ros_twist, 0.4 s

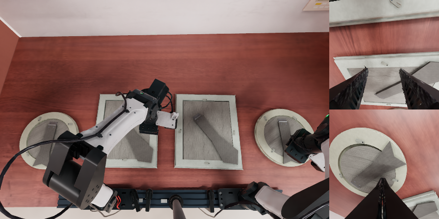R 177 -420 64, 8 -8 -99, -74 66 -11, 0. L 279 92 57, 6 -4 -100, -99 12 -7, 66. Camera 64 34 795, 34 1 -94, 0 -100 -2

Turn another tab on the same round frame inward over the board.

right_twist: {linear: {x: -0.004, y: -0.103, z: 0.003}, angular: {x: 0.03, y: -0.01, z: -0.51}}
right_gripper: {position: 0.000}
left_twist: {linear: {x: -0.001, y: 0.002, z: 0.000}, angular: {x: 0.01, y: 0.00, z: 0.00}}
left_gripper: {position: 0.066}
